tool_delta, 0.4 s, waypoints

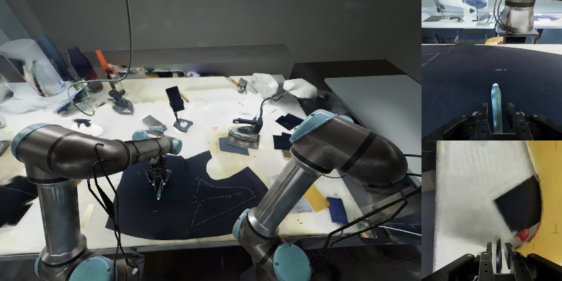R 589 879 583, 1 100 0, -100 1 -9, 24. L -285 888 426, 4 67 -74, -100 0 -6, 33. Camera 907, -1 76 65, 100 1 0

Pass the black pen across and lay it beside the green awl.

R500502511500500500498 L500500500500500500503
